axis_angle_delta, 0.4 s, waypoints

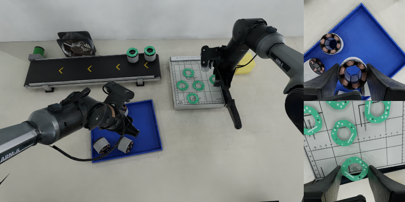R 458 -237 36, 2 4 -100, 98 -17 1, 43. L 301 96 43, 25 -18 -95, -56 -83 1, 43. Camera 89 9 589, 46 -2 -89, -4 -100 0

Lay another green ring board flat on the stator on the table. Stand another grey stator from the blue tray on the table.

right position: 0.2 0.0 1.2; rotation: 0.23 -0.94 -0.25 1.7; gripper: 3.6
left position: 0.2 0.0 0.9; rotation: -0.42 -0.89 0.15 1.2; gripper: 3.7
